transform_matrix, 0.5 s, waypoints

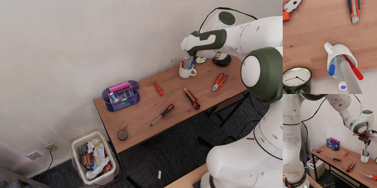R 586 -262 230, 33 -8 -94, 24 97 0, 20. Camera 41 357 1031, 47 -25 -85, -47 -88 0
matrix: -0.912 0.241 0.331 0.586 0.226 0.970 -0.084 -0.262 -0.341 -0.002 -0.940 0.230; gripper: 0.020

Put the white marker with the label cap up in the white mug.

matrix: -0.913 0.249 0.325 0.587 0.228 0.968 -0.102 -0.262 -0.340 -0.019 -0.940 0.177; gripper: 0.000
